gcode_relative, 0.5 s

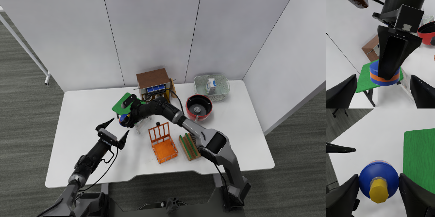R 332 163 231, 15 69 -71, 83 -48 -29, 57. L 293 196 233, 84 -49 -23, -54 -72 -43, 79. Camera -97 25 1035, 51 -4 -86, -6 -100 0

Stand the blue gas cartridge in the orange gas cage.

T1 G91 G1 X0.0 Y0.0 Z0.0 A0.0 B0.0 C0.0 S15.9
T2 G91 G1 X-17.1 Y25.1 Z4.6 A-4.2 B6.0 C12.6 S80.2
